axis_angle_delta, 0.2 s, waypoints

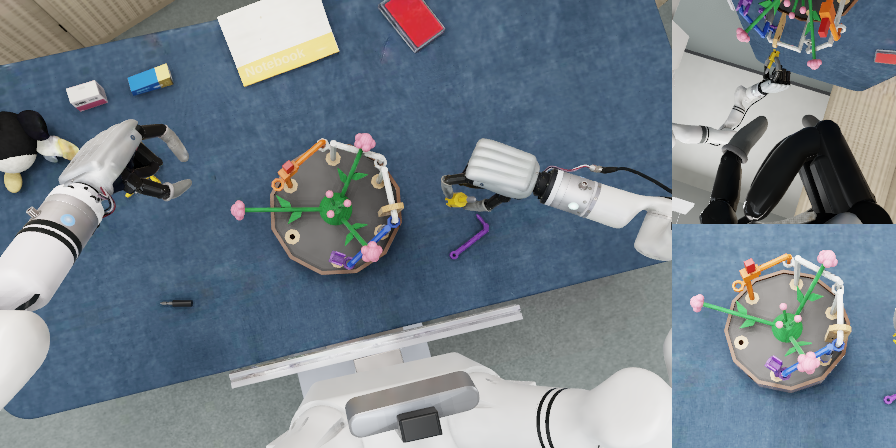R 300 -195 154, -39 62 -68, 65 71 27, 23, tips -21 101 115, -37 122 138, -30 83 79, -44 83 63, -60 81 54. L 404 203 362, -15 -87 -47, 95 0 -30, 33, tips 18 96 123, 42 125 141, 32 81 77, 43 81 61, 56 86 48. Camera 225 42 1008, 10 -2 -99, -24 -97 0

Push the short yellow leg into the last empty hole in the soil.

right position: 1.8 1.6 1.1; rotation: 0.41 -0.71 0.57 3.0; gripper: 0.0; thumb: 0.0 0.0 0.0
left position: 0.2 -1.1 0.4; rotation: -0.96 -0.14 -0.24 4.4; gripper: 4.0; thumb: 0.0 0.0 0.0; index: 0.0 0.0 0.0
